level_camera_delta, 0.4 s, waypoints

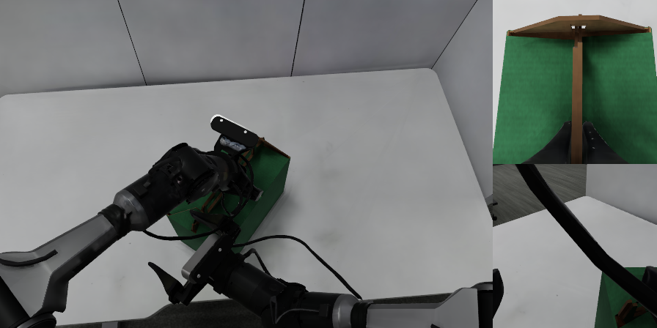R -116 627 174, -80 25 55, 57 1 82, 98. L -19 660 314, 29 87 41, 82 0 -57, 5. Camera 845, 0 89 45, 100 0 0

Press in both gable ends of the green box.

R505503500499501499501 L500500500500500500495
